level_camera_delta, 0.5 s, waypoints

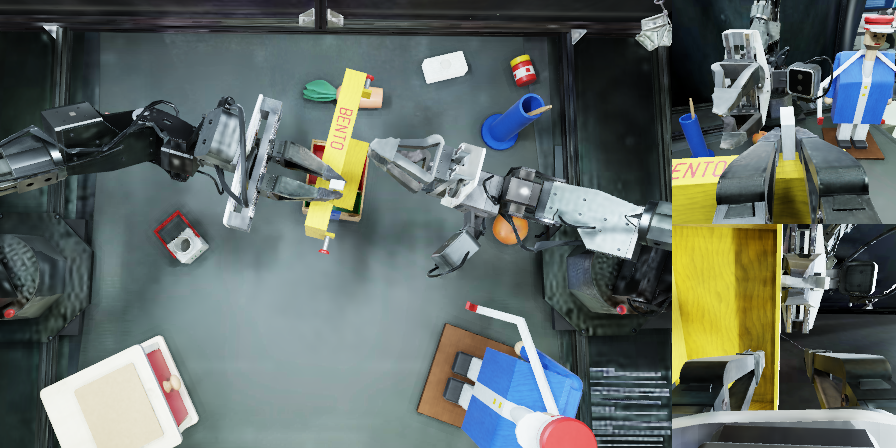R 71 577 151, -97 0 25, 0 -100 -1, 32. L 18 564 105, 97 2 -26, -26 -3 -97, 8. Camera 835, 4 99 11, 100 -4 0

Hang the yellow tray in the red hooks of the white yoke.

R457509505498499500499 L501499503500499499492
